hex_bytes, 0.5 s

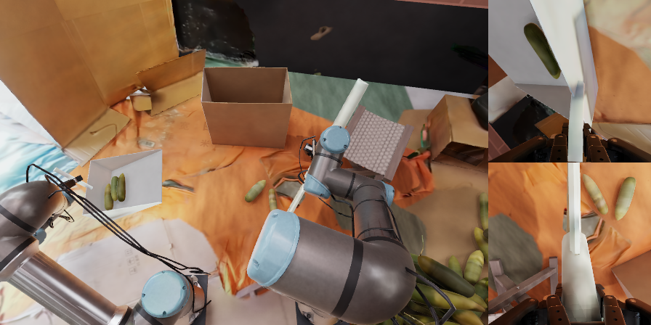R 258 928 560, 9 93 35, -85 -11 52, 42. L -724 1092 578, 50 39 77, -76 62 18, 19. Camera 1239, -2 86 51, 100 2 0

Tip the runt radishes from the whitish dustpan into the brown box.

86D8439157E77FF7CAFC37C26C887D71E86E922FF3
